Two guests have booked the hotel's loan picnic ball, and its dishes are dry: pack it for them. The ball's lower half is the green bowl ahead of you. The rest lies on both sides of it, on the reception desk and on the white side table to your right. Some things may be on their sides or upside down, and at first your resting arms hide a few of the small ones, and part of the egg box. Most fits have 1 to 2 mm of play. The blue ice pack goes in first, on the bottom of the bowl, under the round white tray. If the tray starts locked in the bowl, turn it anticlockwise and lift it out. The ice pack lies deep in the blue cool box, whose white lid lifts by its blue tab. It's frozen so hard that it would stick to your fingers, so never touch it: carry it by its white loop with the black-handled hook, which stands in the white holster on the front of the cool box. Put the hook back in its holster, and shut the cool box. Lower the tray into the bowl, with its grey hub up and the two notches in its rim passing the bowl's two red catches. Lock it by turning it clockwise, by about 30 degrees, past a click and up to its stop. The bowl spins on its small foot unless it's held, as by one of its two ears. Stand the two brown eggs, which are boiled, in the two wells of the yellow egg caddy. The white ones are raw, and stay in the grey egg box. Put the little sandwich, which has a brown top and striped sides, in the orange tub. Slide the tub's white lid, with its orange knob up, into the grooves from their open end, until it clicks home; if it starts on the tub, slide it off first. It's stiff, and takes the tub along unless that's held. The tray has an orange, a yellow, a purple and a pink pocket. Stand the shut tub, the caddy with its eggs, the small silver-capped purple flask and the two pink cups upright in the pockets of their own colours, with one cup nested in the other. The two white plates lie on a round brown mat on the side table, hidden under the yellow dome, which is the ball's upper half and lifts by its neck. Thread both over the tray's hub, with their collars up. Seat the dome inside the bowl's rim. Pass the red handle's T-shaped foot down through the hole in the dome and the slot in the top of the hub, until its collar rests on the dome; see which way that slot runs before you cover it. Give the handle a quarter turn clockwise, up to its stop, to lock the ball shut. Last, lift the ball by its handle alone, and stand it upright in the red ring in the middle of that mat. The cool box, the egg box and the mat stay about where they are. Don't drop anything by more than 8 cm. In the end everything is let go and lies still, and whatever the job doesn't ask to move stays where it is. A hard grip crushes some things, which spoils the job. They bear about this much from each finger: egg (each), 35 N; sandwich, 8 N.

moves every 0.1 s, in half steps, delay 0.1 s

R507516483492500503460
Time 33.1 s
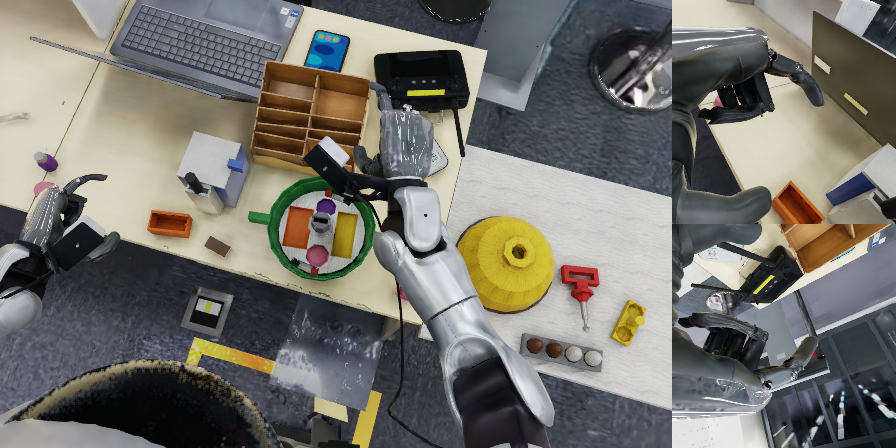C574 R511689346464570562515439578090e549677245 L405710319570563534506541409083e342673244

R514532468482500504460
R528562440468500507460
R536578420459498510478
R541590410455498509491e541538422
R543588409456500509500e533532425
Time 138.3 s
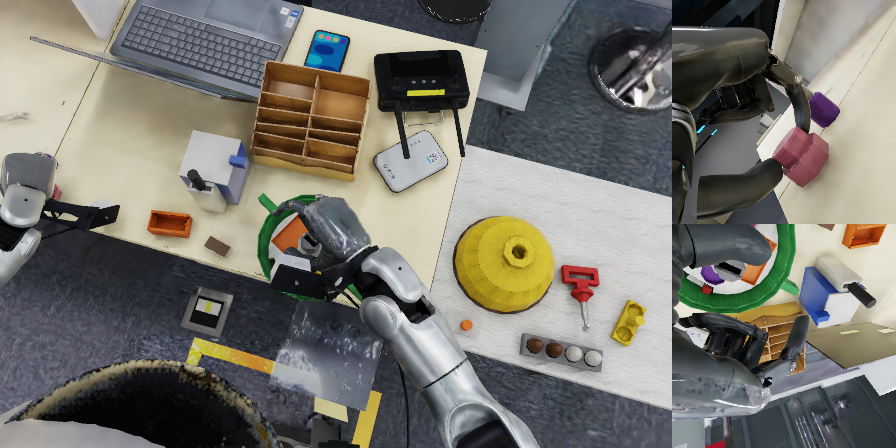C574 R480702306428569508469458585052e550688227 L359744341451587510478500402031e355682258

L494466500
L494480500
L494492500
L496498499
L496496501
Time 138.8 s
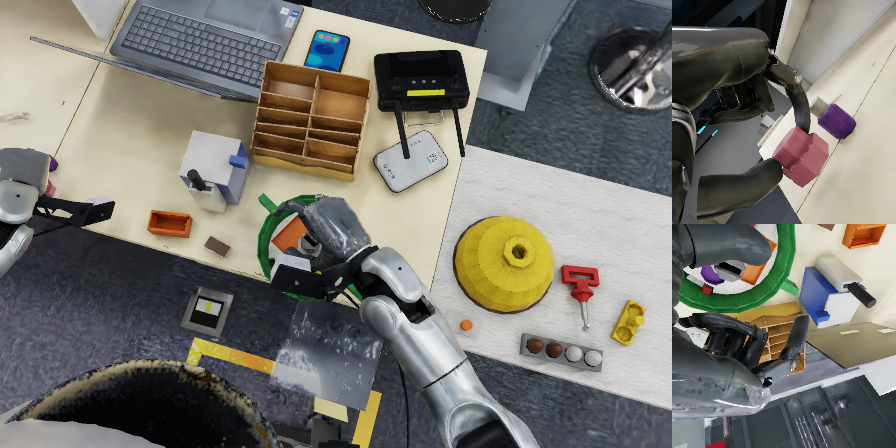C574 R480702306428569508469458585052e550688227 L358740341451587511478500402031e353681257

L498496501
L498496501
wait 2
L516494505500502494490e499498503
L563476512499512479490e496494508
L626450516499528460490e492488513
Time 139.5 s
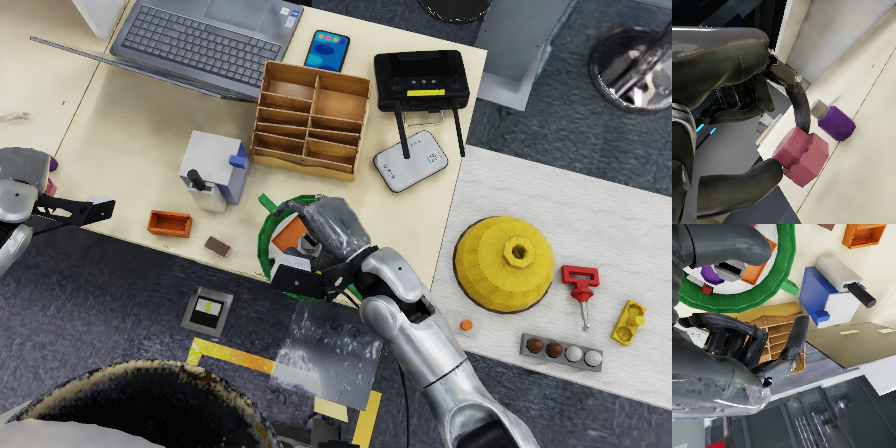C574 R480702306428569508469458585052e550688227 L364738342458590511475500403031e352680258

L676420507500542445490e489484518
L705398480496552438490e488480521
L710382446491560437490e486476522
L691374417488562441490e486476522
L655382402487558450490e488478519
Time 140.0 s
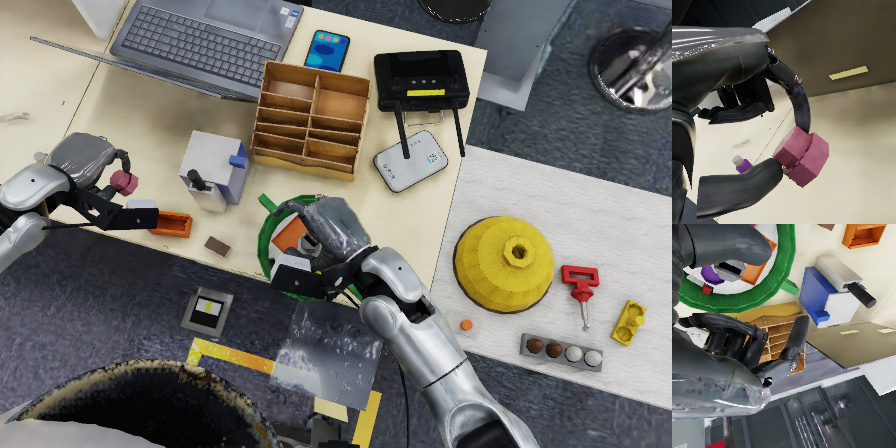C574 R480702306428569508469458585052e550688227 L409716334512599510442515420031e350676262

L612404406489548462490e490482514
L561440439495530479490e494488508
L521476476499512492490e498494505
L505496496
hold
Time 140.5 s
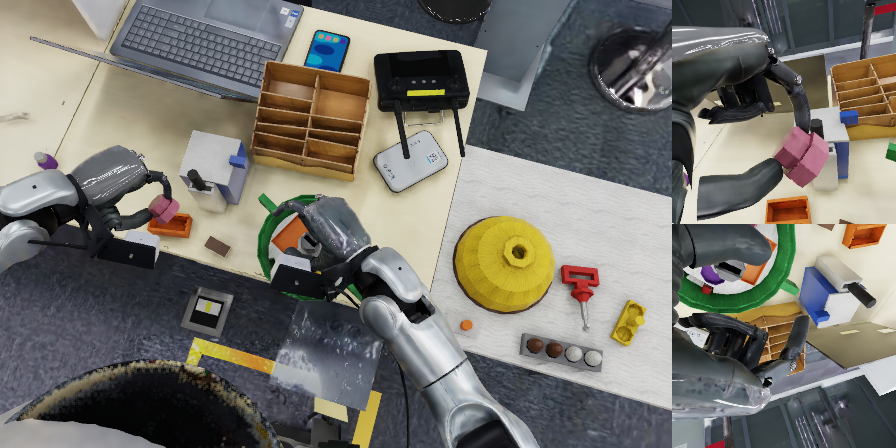C574 R480702306428569508469458585052e550688227 L429700318536593497426526437031e348673264

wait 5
L509502497494496494490
L517504494488490489490
L530510490476482479490
L542514486469476471490
L548518481465474467490
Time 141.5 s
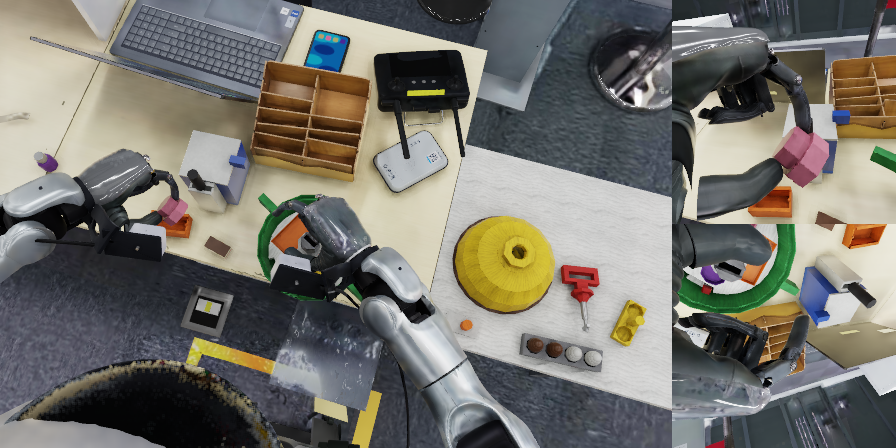C574 R480702306428569508469458585052e550688227 L434701317549586488438525426031e352678261

L550518479463472466490
L550518479463472466490
L550518479463474466490
L550516480463472466490
L550516480463472466490
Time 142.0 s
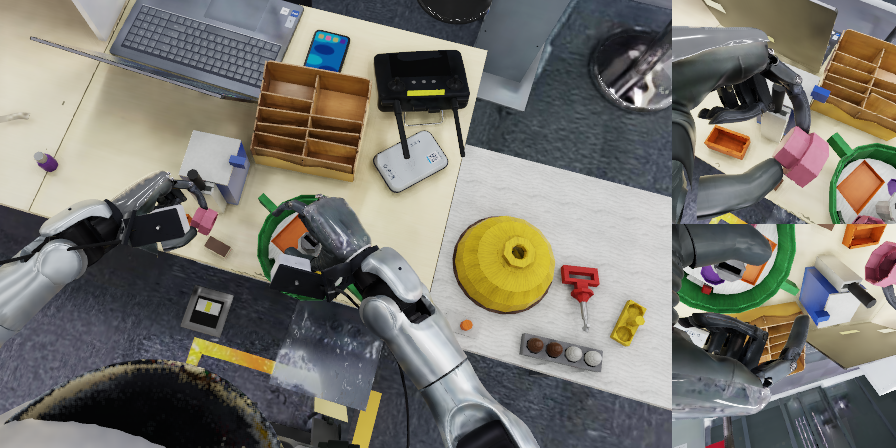C574 R480702306428569508469458585052e550688227 L446705313576562481465513407031e364689252

L550516479462472464490
L550518479462472464490
L550518479463472466490
L550516480463472466490
L550514480463474466490
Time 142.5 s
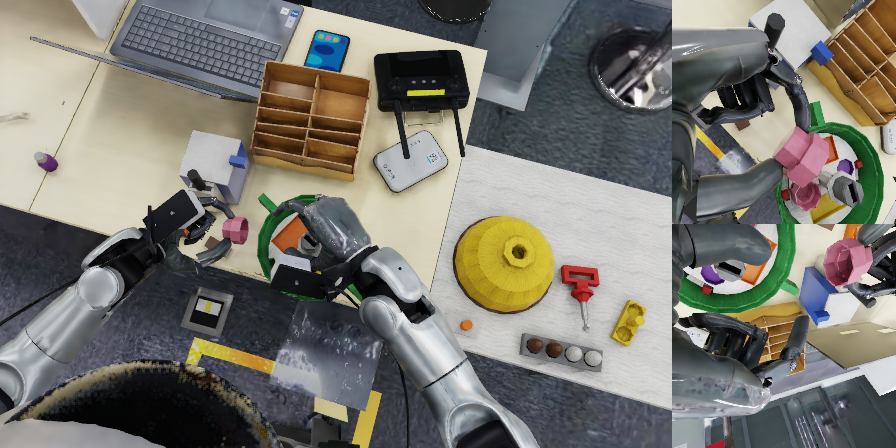C574 R480702306428569508469458585052e550688227 L458709309594531487490489401031e379697241

L550514480465474466490
L537512485472478474490
L527508486479486482490
L513504494490492491490
L506502498
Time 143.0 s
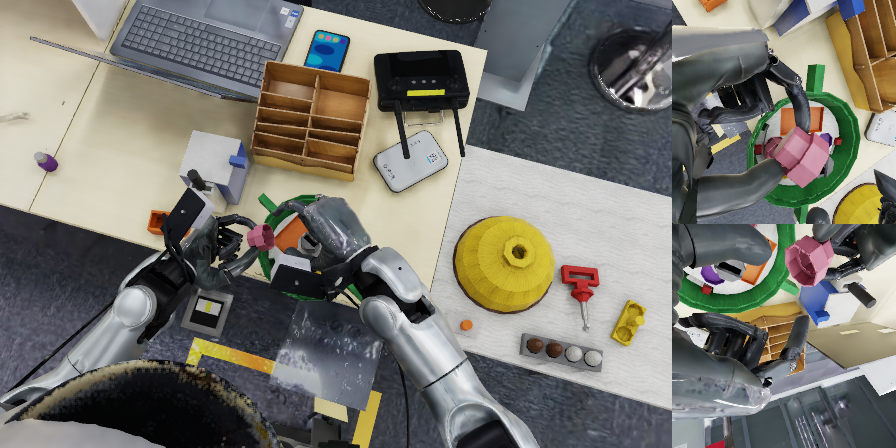C574 R480702306428569508469458585052e549688227 L466711306599510498501469405031e391699233

L500502500
hold
hold
R485516501497504497500
R470534500496506495500
R461540499
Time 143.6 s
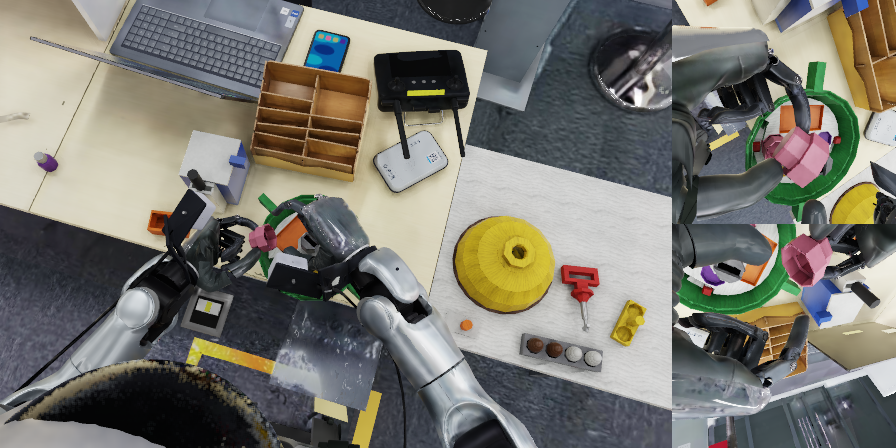C574 R478704306430570509470459586052e548688227 L466711306600510498502469405031e392699232

R464536500
R477518500
R489504499
hold
hold
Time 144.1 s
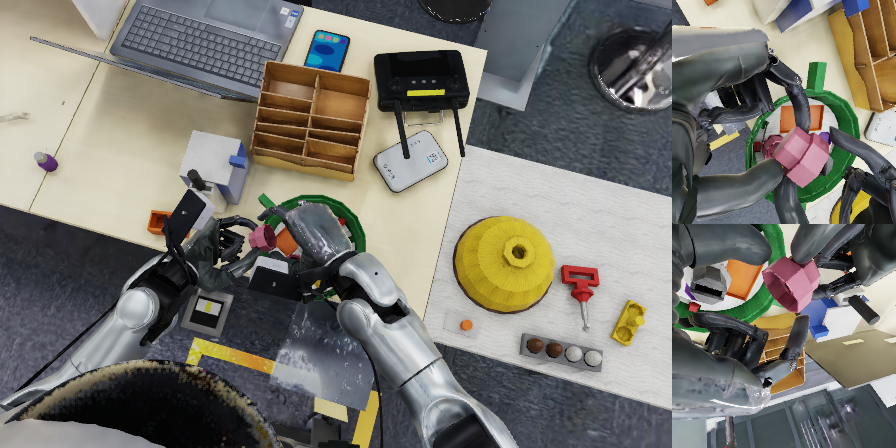C574 R473710306430571509470460587053e542689228 L466711306600510499502469405031e392699232

R500500500500500500460
R500500500500500500460
R500500500500500500464
R500500500500500500464
R500500500500500500464
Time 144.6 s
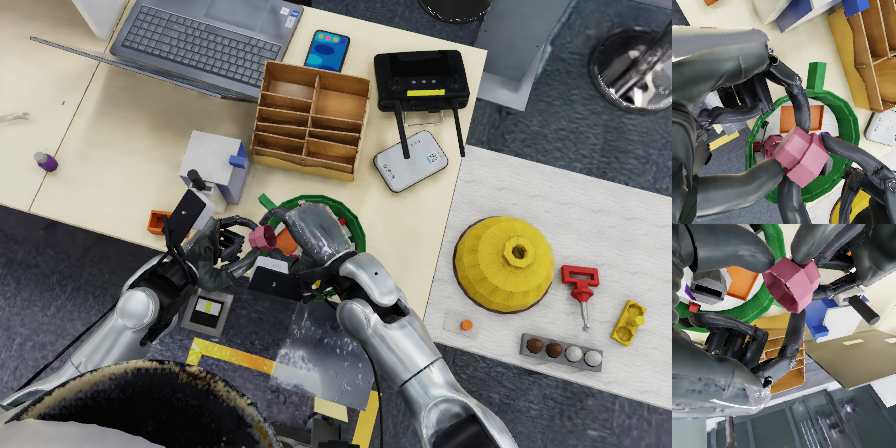C574 R473710306430571509470460587040e542689228 L466711306600510499502469405031e392699232

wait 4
L498500501500500500520
L498500501500500500520
L496500499500500500515
L496500499
L473496501
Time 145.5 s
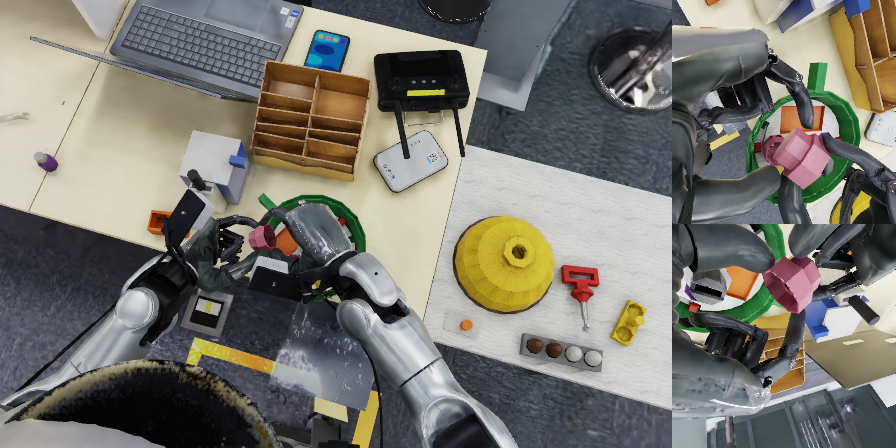C574 R473710306430571509470460587040e542689228 L466712306600510499502469405043e390699232

L451492500
L439496500
L440498497
L463498498
L489500498
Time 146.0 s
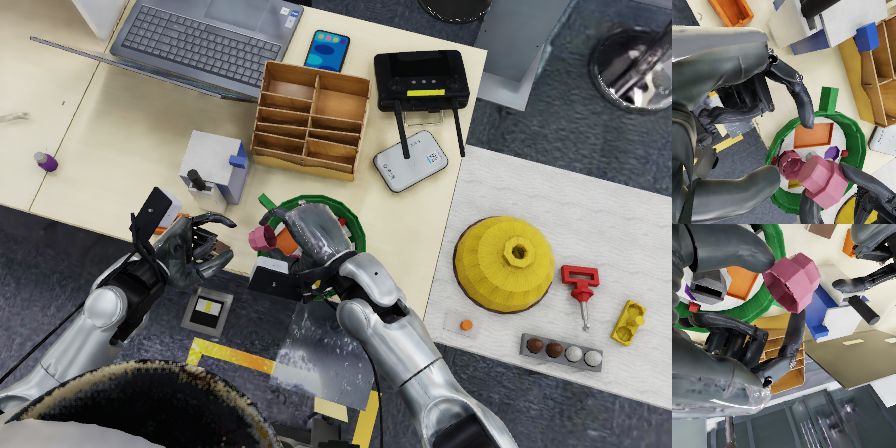C574 R473710306430571509470460587040e543689228 L454710306600510499502469405043e383698230

hold
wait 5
R503500497502498489490
R505502496504498480490
R511500494508496468490
R514502491512492454490
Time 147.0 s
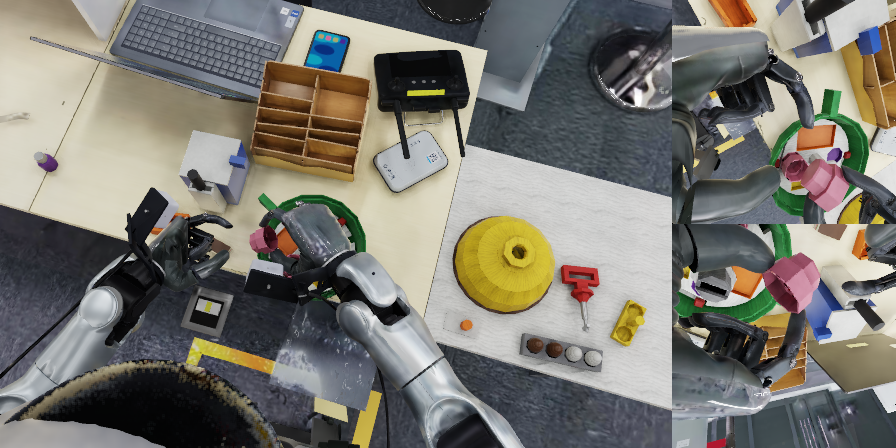C574 R473711305441580510463463585039e545688229 L454710306600510499502469405043e382697230

R516502490514492449490
R518500490514492449490
R516500490514492449490
R516500492513494447490
R514500491513492447490
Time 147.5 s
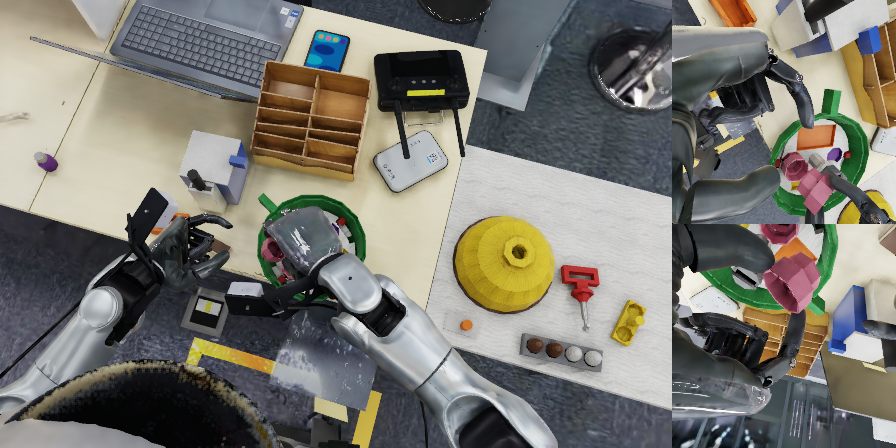C574 R477712302484597517443477579039e551684234 L454710306600510499502469405043e382697230

R514498491514492449490
R514500491515492451490
R511502490513492451490
R506516494510494461490e478502503
R503528497508496474490e476510491
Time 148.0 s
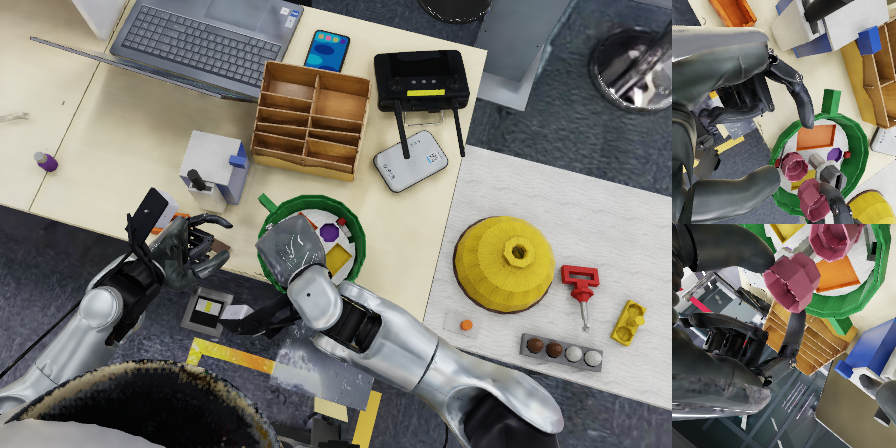C574 R481714300526592529431496573039e551681239 L454710306600510499502469405043e382697230

R497544491501498489490
R498544494
R499528498
R499510498
hold
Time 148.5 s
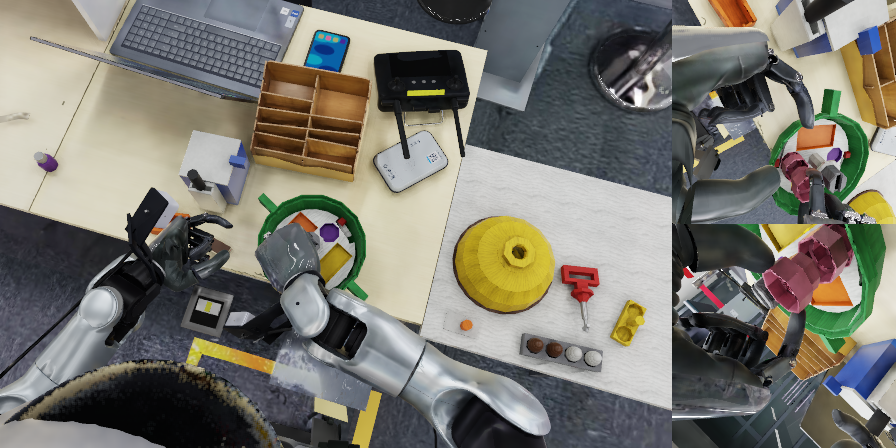C574 R481722300530591529431500572039e548683237 L454710306600510499502469405043e382697230

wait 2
R497508499
R497514499
R499518498
R499518498
R499518498
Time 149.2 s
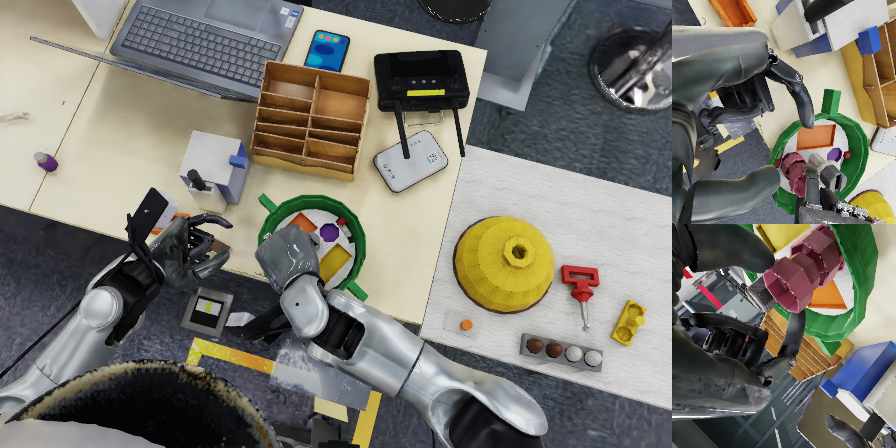C574 R481724300530591529431499572039e547683237 L454710306600510499502469405043e382697230

R499518498
R500512500
R499504498
hold
hold
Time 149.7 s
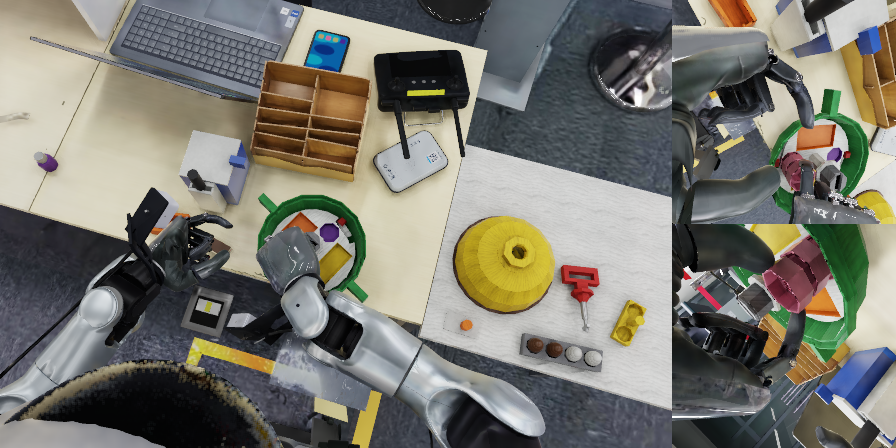C574 R481727300530591529431500572039e547683237 L454710306600510499502469405043e381697231

R500500500500500500514 L496496501505506507490
R499498498500500500514 L494494502511510513490
R497498499500500500513 L486490509523518524500
R497496499500500500505 L482488510531524534500
R500478500 L475486515536526536500
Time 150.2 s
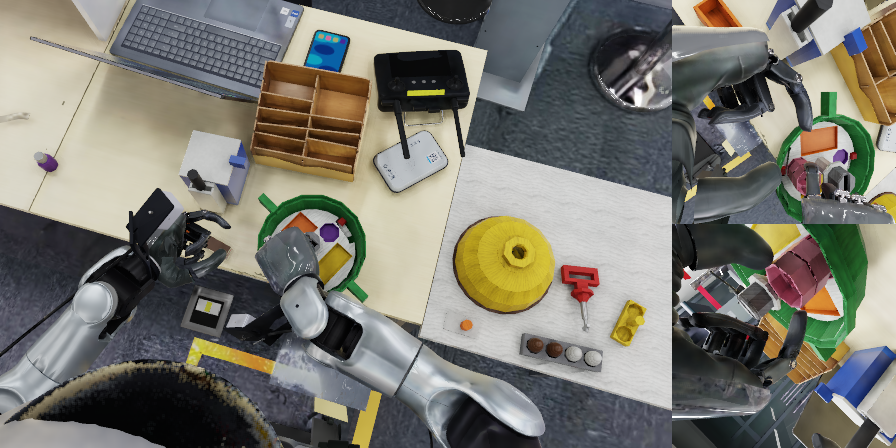C574 R480727299530591529431500572045e547683237 L453709307597522490495480402037e377696234

R500460500 L477486514536528536500
R504448505 L476486517536528536500
R505446507501502504500 L476484517536528538500
R510460509499512515500 L476484517536526538500
R517474511496522525500 L477482519536526536500
